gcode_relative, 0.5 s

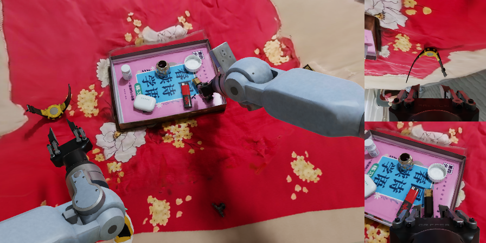R 672 -56 58, 44 19 -88, 41 -91 1, 35. L 560 320 158, 82 37 -43, -41 91 0, 41. Camera 184 75 1030, 37 -5 -93, -13 -99 0

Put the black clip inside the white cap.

T1 G91 G1 X-2.2 Y-1.2 Z15.6 A0.0 B0.1 C-0.1 S36.2
T2 G91 G1 X0.0 Y0.0 Z0.0 A0.0 B0.0 C0.0 S41.9
